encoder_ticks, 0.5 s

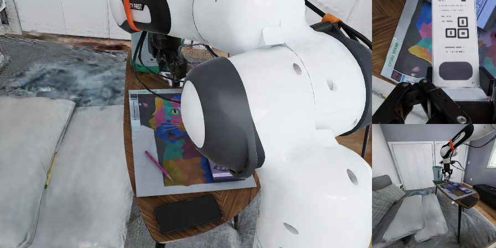R joints 28 12 -18 -98 -5 112 -102, 620 103 142, 3 -12 -99, -89 -46 3, 63. Camera -111 202 702, 70 -15 -70, -12 -99 10
2371,2183,1846,928,1995,3322,883,63

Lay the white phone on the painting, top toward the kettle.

2412,2017,1880,556,1752,3668,738,50
